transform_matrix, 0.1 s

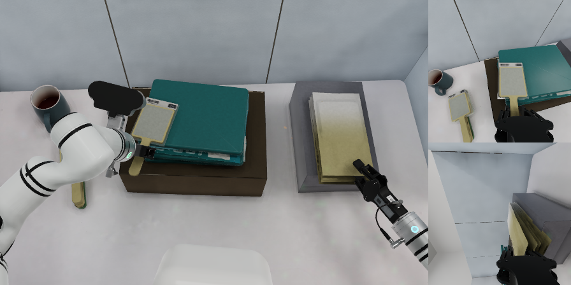R 389 -335 165, 87 49 -8, -8 -3 -100, 26. L 427 138 192, 41 -12 -90, -28 -96 0, 29. Camera -1 -3 1030, 47 -2 -88, -2 -100 1
right matrix: 0.489 -0.077 0.869 0.389 -0.872 -0.027 0.489 -0.335 -0.014 -0.997 -0.080 0.165; gripper: 0.026
left matrix: 0.868 -0.278 0.411 0.427 -0.253 -0.960 -0.117 0.138 0.427 -0.002 -0.904 0.192; gripper: 0.029

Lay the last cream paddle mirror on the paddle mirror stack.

right matrix: 0.479 -0.214 0.851 0.385 -0.878 -0.115 0.465 -0.341 -0.001 -0.970 -0.243 0.167; gripper: 0.027
left matrix: 0.866 -0.285 0.410 0.427 -0.259 -0.958 -0.121 0.138 0.427 -0.002 -0.904 0.190; gripper: 0.010
